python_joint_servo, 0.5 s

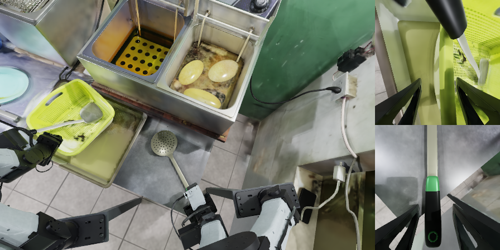R joints 104 133 28 16 24 82, 16 -90 16, 38 11 -92, 37 -93 4, 62. L joints 29 126 33 33 8 -26, 308 443 60, 49 11 -87, 71 -62 32, 63. Camera 88 -12 801, 30 -11 -95, -14 -99 7
right.servo_j([1.824, 2.326, 0.497, 0.280, 0.411, 1.432])
right.gripper.move(0.062)
left.servo_j([0.501, 2.208, 0.574, 0.568, 0.136, -0.456])
left.gripper.move(0.063)

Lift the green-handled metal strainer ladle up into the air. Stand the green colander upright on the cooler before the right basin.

right.servo_j([1.824, 2.326, 0.500, 0.286, 0.411, 1.433])
right.gripper.move(0.000)
left.servo_j([0.497, 2.207, 0.584, 0.592, 0.141, -0.464])
left.gripper.move(0.000)
